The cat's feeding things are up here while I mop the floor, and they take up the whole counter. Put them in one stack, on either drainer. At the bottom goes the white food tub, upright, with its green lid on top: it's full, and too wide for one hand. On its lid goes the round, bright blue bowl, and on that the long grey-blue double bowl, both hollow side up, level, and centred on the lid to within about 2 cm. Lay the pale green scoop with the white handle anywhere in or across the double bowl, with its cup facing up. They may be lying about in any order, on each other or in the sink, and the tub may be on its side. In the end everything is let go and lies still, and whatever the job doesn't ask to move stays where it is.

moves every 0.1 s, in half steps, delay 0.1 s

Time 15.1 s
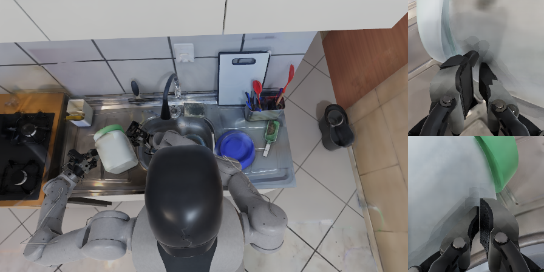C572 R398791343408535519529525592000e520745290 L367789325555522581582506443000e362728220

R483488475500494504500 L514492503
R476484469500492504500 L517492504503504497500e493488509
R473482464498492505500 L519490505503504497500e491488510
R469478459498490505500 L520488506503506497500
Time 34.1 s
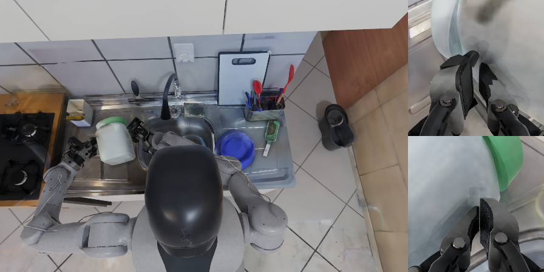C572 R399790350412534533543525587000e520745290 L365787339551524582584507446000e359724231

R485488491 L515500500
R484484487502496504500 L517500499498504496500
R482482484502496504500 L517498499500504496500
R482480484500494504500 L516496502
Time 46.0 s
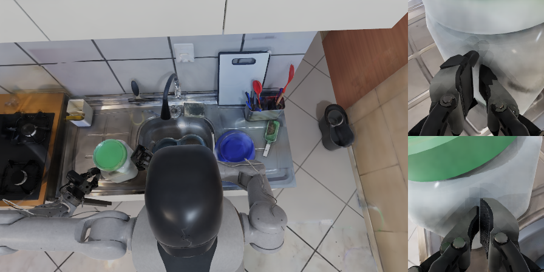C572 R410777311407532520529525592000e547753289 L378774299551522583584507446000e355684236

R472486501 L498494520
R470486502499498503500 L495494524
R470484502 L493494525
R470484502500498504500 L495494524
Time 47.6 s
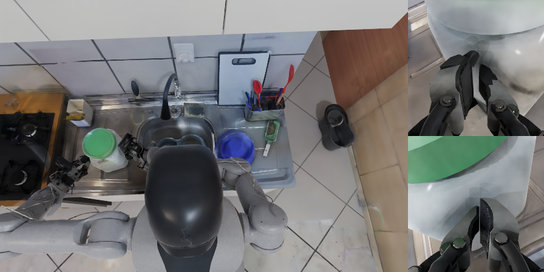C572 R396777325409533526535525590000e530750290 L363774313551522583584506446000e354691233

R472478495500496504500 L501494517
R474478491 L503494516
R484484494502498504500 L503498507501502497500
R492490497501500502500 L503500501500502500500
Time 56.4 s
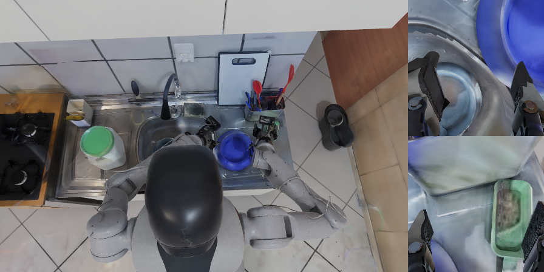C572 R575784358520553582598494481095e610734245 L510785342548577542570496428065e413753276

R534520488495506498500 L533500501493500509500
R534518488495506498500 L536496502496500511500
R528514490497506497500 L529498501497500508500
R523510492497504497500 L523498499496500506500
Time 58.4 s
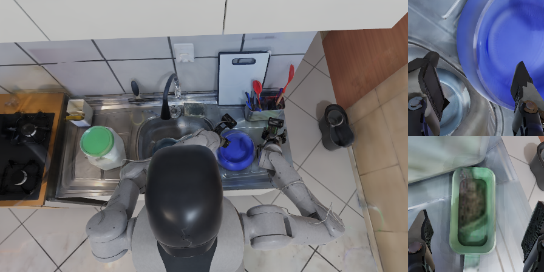C572 R587789354528557577596488474095e608737239 L523785342538585537570499429065e429746285

L504526509491498508500
L507552517485498515500
L509564516486498517500
L507566512488498514500
L505554507494500507500
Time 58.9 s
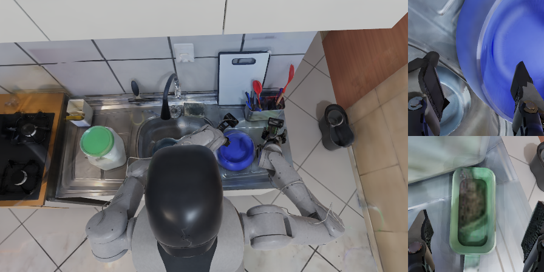C572 R587789354528557577596488474095e608737239 L524795344529591529571500430065e435744287

L502544504e506496504
L500528500e498496505
L496518502
L499506503500500500460
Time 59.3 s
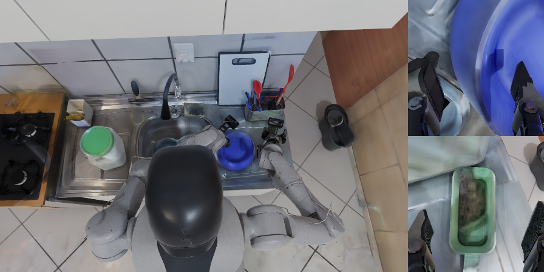C572 R587789354528557577596488474095e608737239 L524802345528592528571500430065e438743287

L500504500500500500460
L502502499500500500460
L503500501500500500466
L503500501500500500474
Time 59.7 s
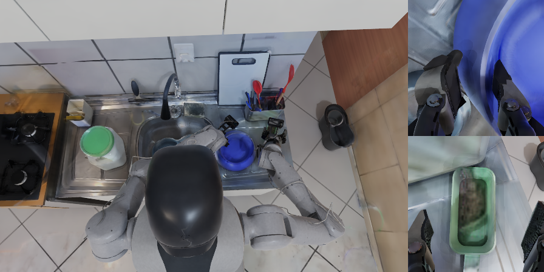C572 R587789354528557577596488474095e608737239 L524803345527592528571500430027e438742287

L500500500499500498474
L500500500499500498474
L500482500
L500464500
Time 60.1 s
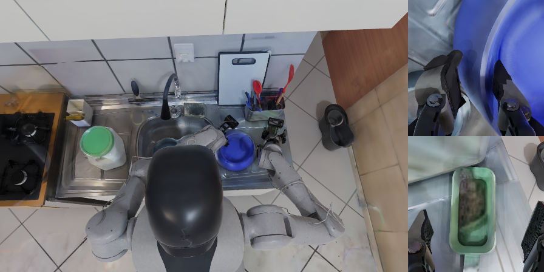C572 R587789354528557577596488474095e608737239 L524802345528592527571499430027e438742287

L496454502
L489454500
L489472500e480486515
L497486503e490488513
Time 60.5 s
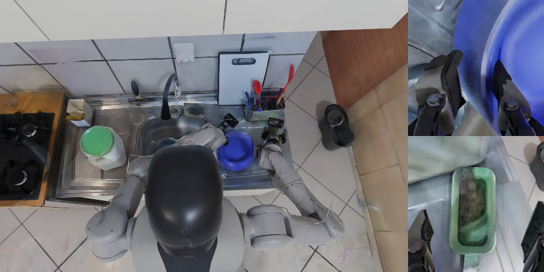C572 R587789354528557577596488474095e608737239 L523795344528592527571499430027e436741288

L500496504
hold
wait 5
L473486494500502500490
L447472488497504499490
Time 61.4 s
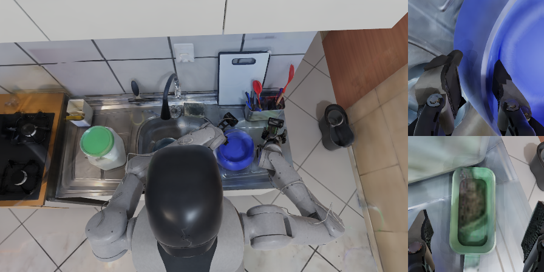C572 R587789354528557577596488474095e608737239 L522794344528592527571499429027e433740290

L451478493
L454478494
L446472486497504499490e434486509
L432466488e422478510
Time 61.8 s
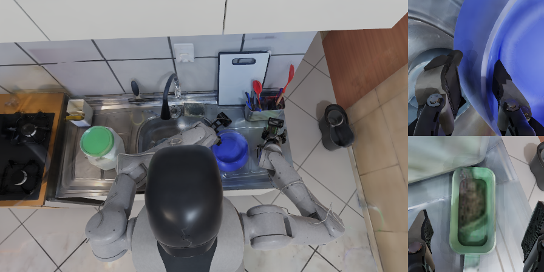C572 R587789354528557577596488474095e608737239 L513789342529592525569497428027e424740290

L452478499
L456478493500502500490
L446472486
L431466491499502498490e426468501
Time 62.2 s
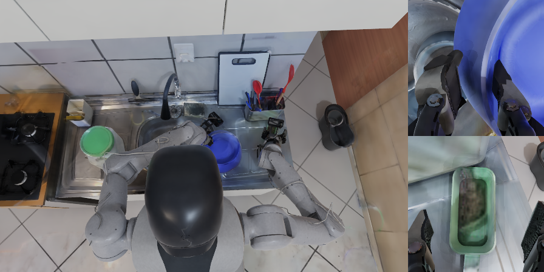C572 R587789354528557577596488474095e608737239 L502784340530592524568497427027e412737291

L458478494e447464508
L452476499
L445472489498502501490
L431466491
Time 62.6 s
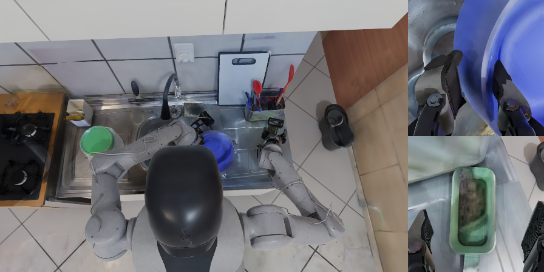C572 R587789354528557577596488474095e608737239 L492778338531592522567495426027e401732291

L457476497e454462500
L457476497500502500490e452454499
L441470495
L430464495
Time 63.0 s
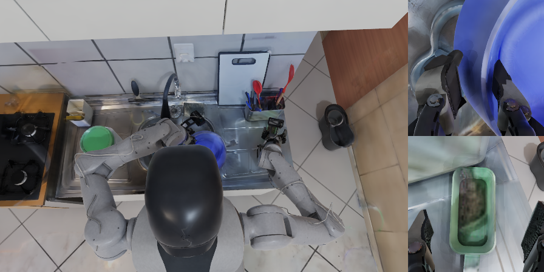C572 R587789354528557577596488474095e608737239 L482773336532593521567494426027e391726289

L456476495
L456476495498500501490e460460489
L444472492e452450484
L426464499
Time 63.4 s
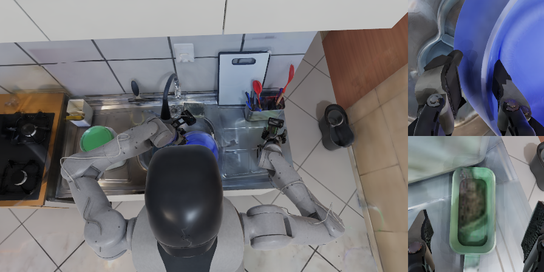C572 R587789354528557577596488474095e608737239 L473768335532593520566493426027e383720286

L455478498
L455478498
L445472493499500503490e462460473
L427466497e454452463
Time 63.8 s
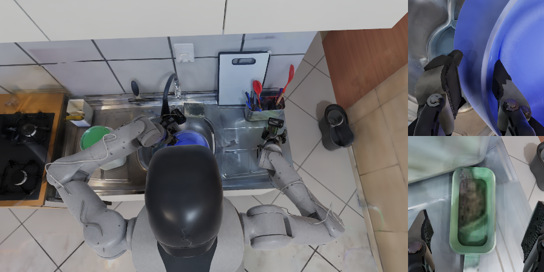C572 R587789354528557577596488474095e608737239 L462763334531593519566493426027e375715281

L454476500
L454480498
L443474494501500502490
L428468499
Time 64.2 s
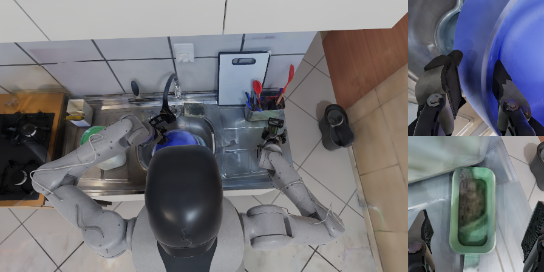C572 R587789354528557577596488474095e608737239 L452758333530593519567494426027e368708275

L456480499501496502490e477468473
L454480500e479466472
L440478498502498504490
L424472500502494504490
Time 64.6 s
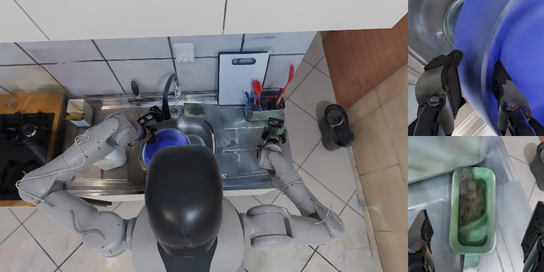C572 R587789354528557577596488474095e608737239 L441754332529594520568495427027e363703268

L454482498
L452482501
L438480498501496502490
L421474504502492504490
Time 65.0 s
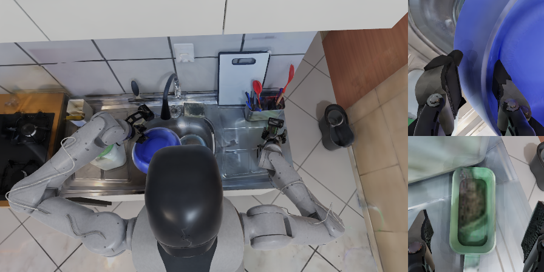C572 R587789354528557577596488474095e608737239 L431750332527594521569496428027e359700261

L452484501
L451486502503494501490
L439484500503494501490
L423478503503492501490
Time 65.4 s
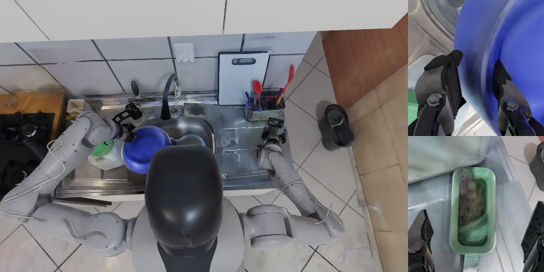C572 R587789354528557577596488474095e608737239 L419747332526594523572497430027e357698254

L451486502
L449488503501494502490
L438488503501494502490
L419484504503490503490
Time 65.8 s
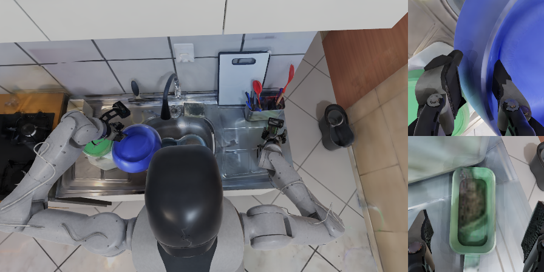C572 R587789354528557577596488474095e608737239 L408744332524594524574498433027e355696248

L449488503503492501490
L449490503503492501490
L438490503503494501490
L419488504503490501490
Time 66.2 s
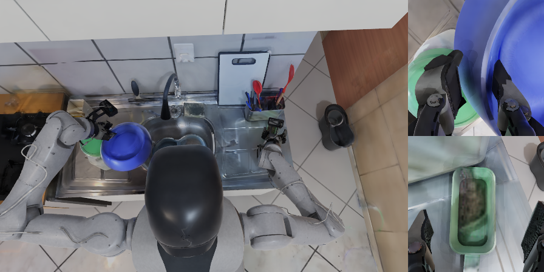C572 R587789354528557577596488474095e608737239 L397742333522594527577500436027e354695243

L450492504503492501490
L450496504503492501490
L437496505503492501490
L417496505503488501490
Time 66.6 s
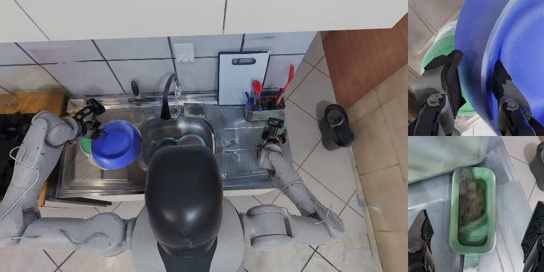C572 R587789354528557577596488474095e608737239 L386741334521593530580501440027e354694239

L449498503503492501490
L449504503503492501490
L441506504502492499490
L429508502502490499490
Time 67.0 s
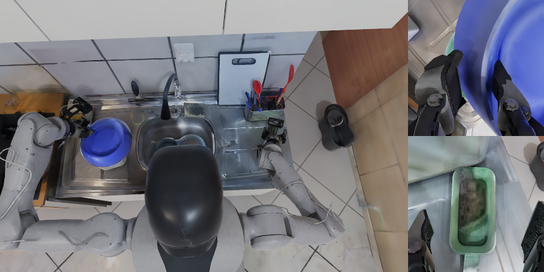C572 R587789354528557577596488474095e608737239 L374740335519593533583503444027e354694237

L447506503502492499490
L461516501501494502490
L472522501
L477524497500498500490
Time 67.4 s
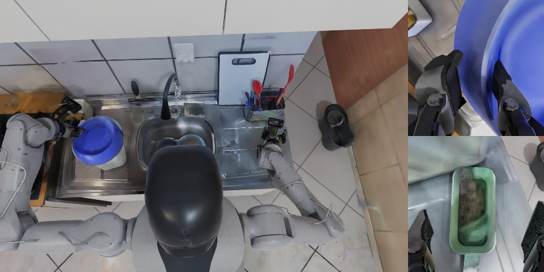C572 R587789354528557577596488474095e608737239 L365742336517592535586504448027e353693235

L481520497
L483518496500496500490
L486514497
L486512497
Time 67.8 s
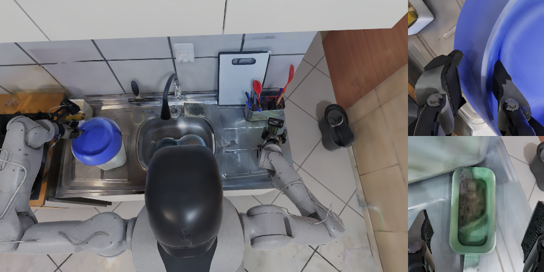C572 R587789354528557577596488474095e608737239 L362745336517592536586504450027e353693235

L487512499
L487514499
L488512498500498500490
L495508498
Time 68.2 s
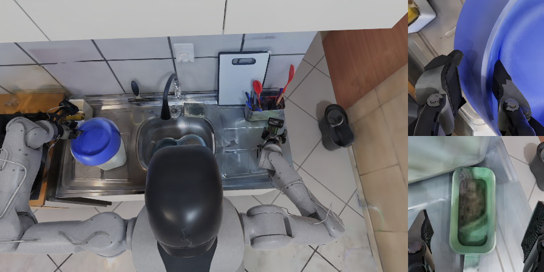C572 R587789354528557577596488474095e608737239 L360747337517592537587504450027e353694234

L496504495
L497502497
L497502497
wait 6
L500504500
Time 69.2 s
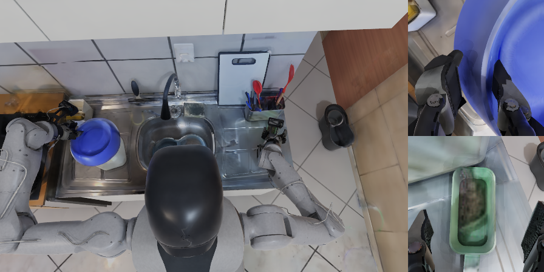C572 R587789354528557577596488474095e608737239 L360748336517592537587504451027e353693234

L500508500
L500506500500500500532
L500502500500500500532
L499502498498500501528
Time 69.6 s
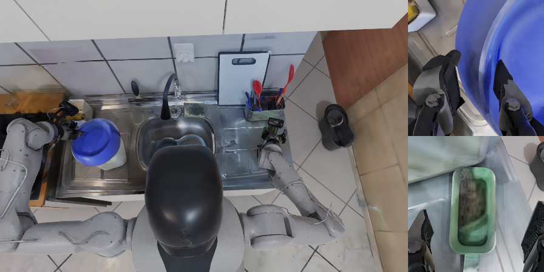C572 R587789354528557577596488474095e608737239 L359749336517591537587504451039e353694234

L499502498498500501509
hold
hold
hold
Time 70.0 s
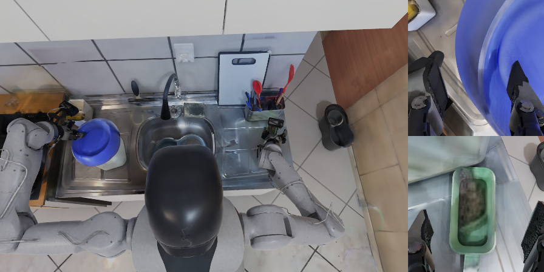C572 R587789354528557577596488474095e608737239 L359749336517592536587504451058e353693234

hold
L499472498
L498444496
L514418507502496504500
L531414511498492505500
L558436514497492503500
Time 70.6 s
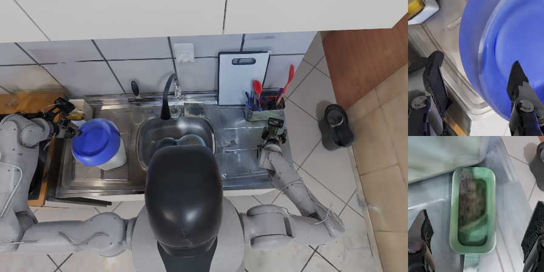C572 R587789354528557577596488474095e608737239 L360739335514593534589504454058e354693236

L569462514495488504500
L576478509493488505500
L551484506497496503500
L549490503496494502500
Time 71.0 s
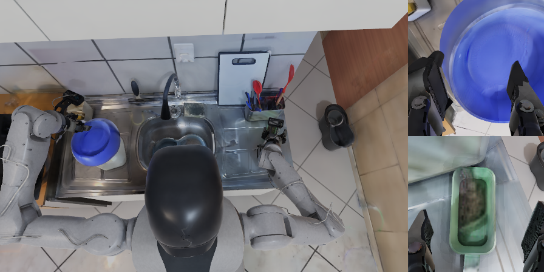C572 R587789354528557577596488474095e608737239 L373732337508595531592504461058e354693242

L559494501493486503500
L578494499493490503500
L548492499496496502500
L546500495496494500500
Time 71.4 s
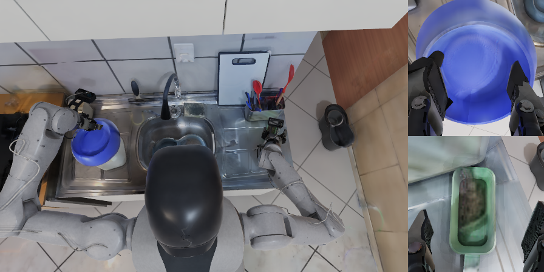C572 R587789354528557577596488474095e608737239 L384731337505596527595504469058e355689247

L559508490493488499500
L576510489491490500500
L547506493494496501500
L545510489496496500500
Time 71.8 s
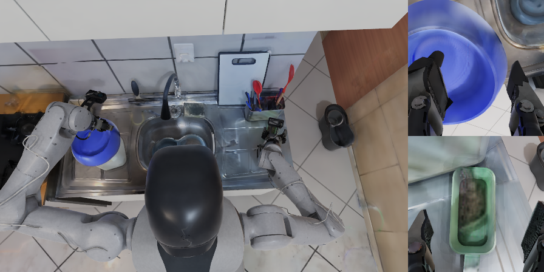C572 R587789354528557577596488474095e608737239 L395733336504597523597502476058e357686252

L556518484495490498500
L572524480494492496500
L546518486495496498500
L541522484495498498500e507484510
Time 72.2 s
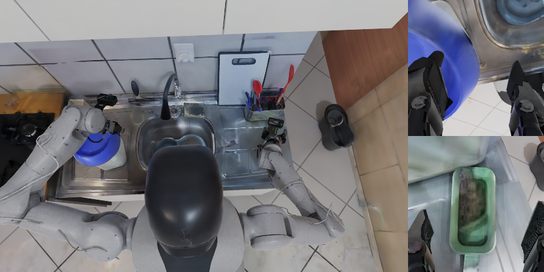C572 R587789354528557577596488474095e608737239 L406736333504598520599499483058e358685256

L552530480496494495500e507482512
L561536474496494495500
L539522483
L538528481497496497500
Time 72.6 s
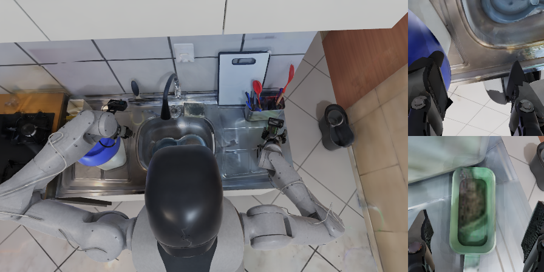C572 R587789354528557577596488474095e608737239 L416741330507598517599496487058e359683258

L547538478496492495500
L556546469495496493500
L535530480
L533532481498498496500e505496511
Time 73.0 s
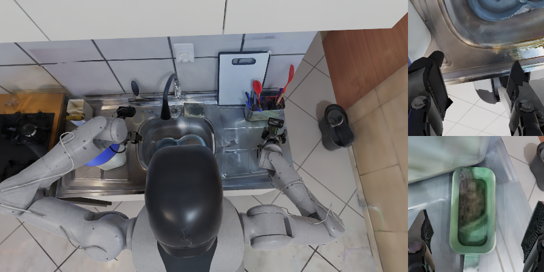C572 R587789354528557577596488474095e608737239 L424748325509598515599492492058e360684261

L542542482500494496500e507500517
L546554471497496497500
L530536478
L531538480498498496500
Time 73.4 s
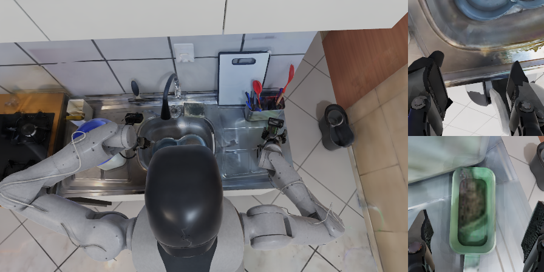C572 R587789354528557577596488474095e608737239 L431756322511598515599490496058e361685264

L537548484502496495500
L545560474498498496500
L530538483
L527540486499498498500
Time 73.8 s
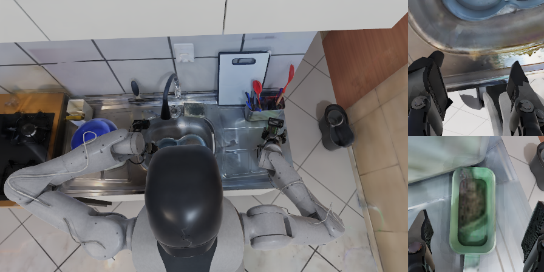C572 R587789354528557577596488474095e608737239 L438765319513598515599487498058e363689268

L532550493503494497500
L538566481499496498500
L520542487
L520542496501498502500
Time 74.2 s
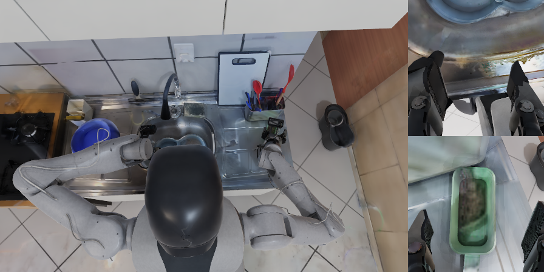C572 R587789354528557577596488474095e608737239 L444775317514598517599485501058e366691274

L528554505504494500500e532506543
L532568499501496502500
L519544498
L520544506502496504500
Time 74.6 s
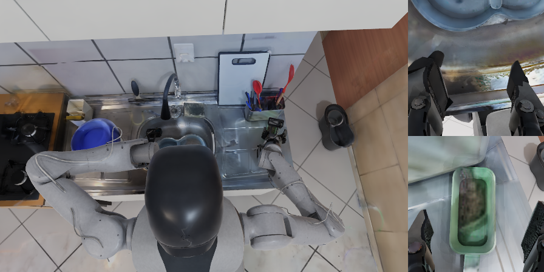C572 R587789354528557577596488474095e608737239 L449785318513597519599486504058e372693282

L525552522504492505500e545520544
L530566520502494506500
L519544514
L519540518500496504500
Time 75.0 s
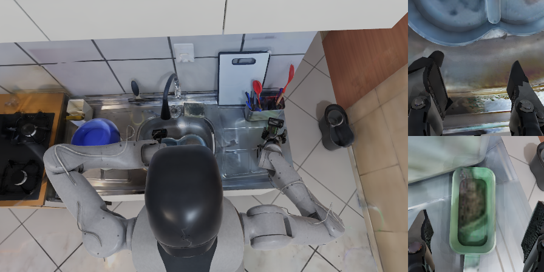C572 R587789354528557577596488474095e608737239 L454795321509597522599489507058e380697289

L523544538503494507500e560510542
L528550540504494509500e570512546
L517536530503496507500
L513530525501498506500
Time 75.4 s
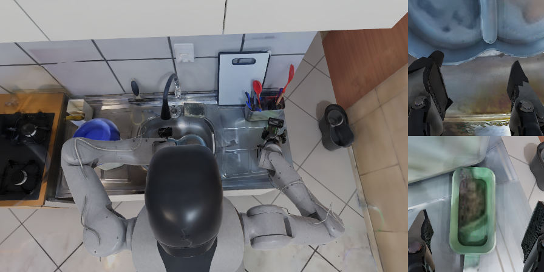C572 R587789354528557577596488474095e608737239 L458803327503597524599494511058e390701296

L512530523501498506500e547498523
L511528521501498506500e552492523
L506522519501498506500
L505516517
